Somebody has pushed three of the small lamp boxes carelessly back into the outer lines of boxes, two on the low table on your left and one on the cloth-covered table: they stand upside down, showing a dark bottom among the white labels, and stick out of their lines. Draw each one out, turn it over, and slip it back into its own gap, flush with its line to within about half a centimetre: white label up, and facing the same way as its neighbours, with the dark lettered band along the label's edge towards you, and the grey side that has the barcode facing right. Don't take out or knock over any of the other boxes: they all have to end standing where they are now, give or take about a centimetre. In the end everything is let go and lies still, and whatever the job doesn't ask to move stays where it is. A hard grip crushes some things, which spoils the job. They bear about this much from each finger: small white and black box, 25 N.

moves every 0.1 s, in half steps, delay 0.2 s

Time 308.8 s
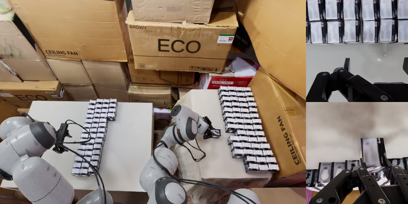C561 R589780359571570493508501600032e509687257 L364818350534594498493500400087e390663298

R494476499454454504500
R496480501442442504500
R496488501438438506500
R500490502436438507500
R503494504436438507500
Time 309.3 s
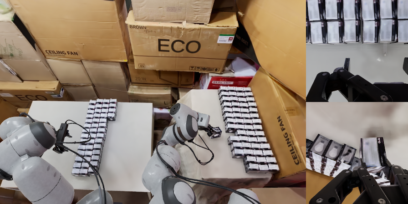C561 R587774358572569494459549577032e514676258 L364818350534594498493500400087e390663298

R505500503438438504500
R506504501438436506500e530460519
R508502501436436507500
R508500501436438507500
R509500503436438507500
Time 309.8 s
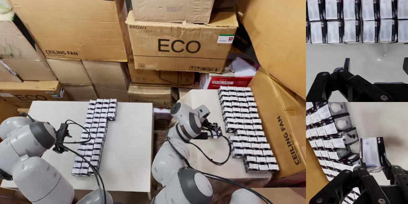C561 R588774358572569495432572510032e522664263 L364818350534594498493500400087e390663298

R509504503438436506500
R511504502438436506500
R512510500439436508500
R514514502439436510500
R517522503441436512500e543476529
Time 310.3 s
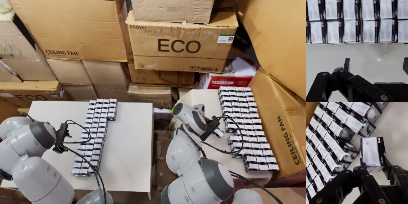C561 R591774357571570496447550431032e532654268 L364818350534594498493500400087e390663298

R516526501441438514500e541482530
R514526502453450512500
R512524502465462510500
R508516501481478505500
R504512499492492503500
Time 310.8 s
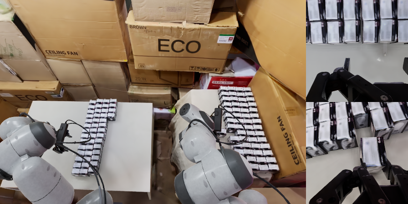C561 R596780357565575496491503400032e541649274 L364818350534594498493500400087e390663298

R500504502
hold
hold
hold
hold
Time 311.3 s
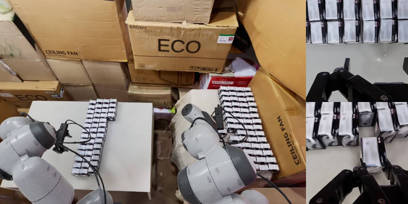C561 R596781357565576496493501400032e543649276 L364818350534594498493500400087e390663298

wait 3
R502498500
R504498499498502500500
R508496499498504500500
R512496498
R516498499
R520500497
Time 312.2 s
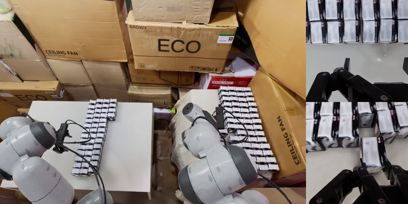C561 R597780357564576495491500400032e544649277 L364818350534594498493500400087e390663298

R528500499
R530500497
R520500499
R514500500
R514500500
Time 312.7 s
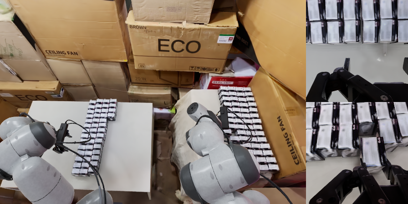C561 R603780357564576494491500400032e545648278 L364818350534594498493500400087e390663298

R520500499
R516502499
R508506501
R504510499
R502512500
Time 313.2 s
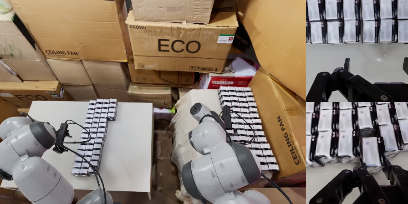C561 R606781357564576494491500400032e546649279 L364818350534594498493500400087e390663298

R502512500
R500506500
hold
hold
hold
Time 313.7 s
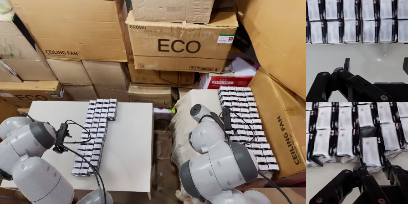C561 R606782356564576494492500400032e545650280 L364818350534594498493500400087e390663298

R500500502500502500513
R500500502498502500513
R492502501498500500511
R484504501
R474516500503498504500
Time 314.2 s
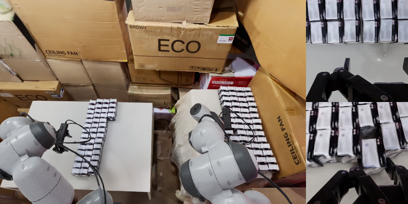C561 R605783357564577494491499400045e545650280 L364818350534594498493500400087e390663298

R468526503503496506500
R476528504503496506500
R486524502
R494512501
R496504501
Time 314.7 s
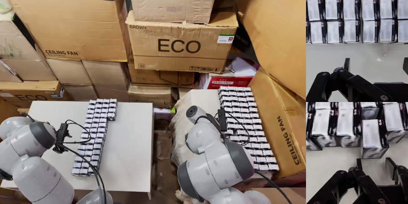C561 R600788357562579497494501400044e543651281 L364818350534594498493500400087e390663298

hold
hold
hold
R502498500500500500461
R502498500500500500461
R500500500500500500464
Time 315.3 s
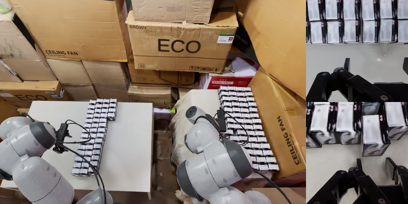C561 R599788357562579497494501400037e543652281 L364818350534594498493500400087e390663298

R500500500500498500473
R508502499501498518482
R514502498504500534491
R530502495502500538500
R530502497500500526500
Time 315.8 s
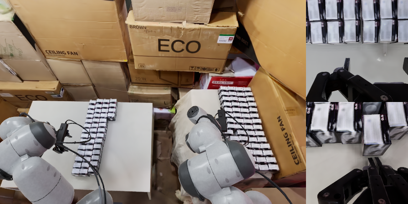C561 R600788357552585498494502400005e547650282 L364818350534594498493500400087e390663298

R520510497500500512500
R516508499
R516504499
R512502500
R506502499
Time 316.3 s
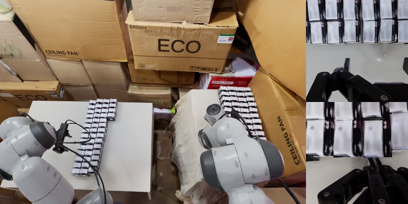C561 R607788356542591498493501400005e560644283 L364818350534594498493500400087e390663298

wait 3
R492496501
R484490503
R476484502
R478482500
R488488500
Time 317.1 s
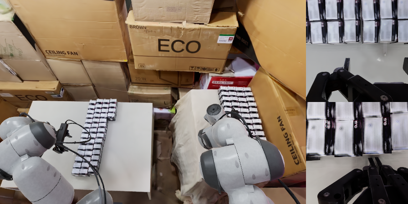C561 R604787357542591498494501400005e560643282 L364818350534594498493500400087e390663298

R498496500
hold
hold
hold
hold
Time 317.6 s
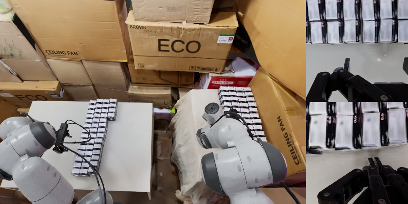C561 R603786357542591498494501400005e561641280 L364818350534594498493500400087e390663298

R498480500500500502540
R496460501501500504540
R491422497501500508540
R489402494500500512540
R490416491500500510540
R495442495499500506540
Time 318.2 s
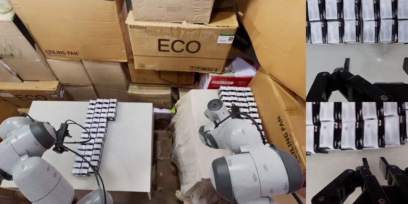C561 R602770357536593499494502400038e570636272 L364818350534594498493500400087e390663298

R498478498500500500540
R494494499500500500537
R500502498500500500529
R500502498500500500520
R500502498500500500512
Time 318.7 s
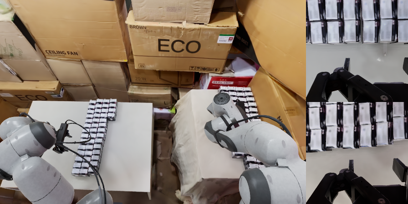C561 R601765357534594499494501400081e581631265 L364818350534594498493500400087e390663298

hold
hold
hold
hold
hold
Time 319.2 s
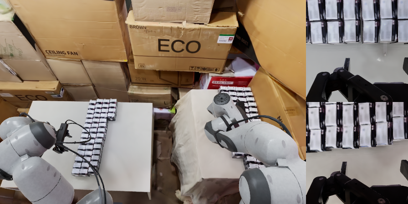C561 R601765357534594499494501400088e581631265 L364818350534594498493500400087e390663298

hold
hold
hold
hold
hold
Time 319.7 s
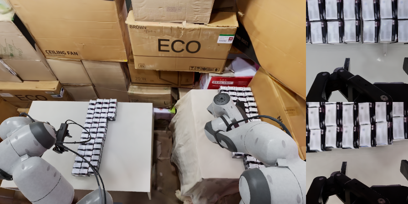C561 R601765357534594499494501400088e581631265 L364818350534594498493500400087e390663298

hold
hold
hold
hold
hold
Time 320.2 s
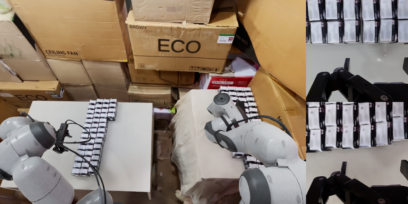C561 R601765357534594499494501400088e580631265 L364818350534594498493500400087e390663298

done
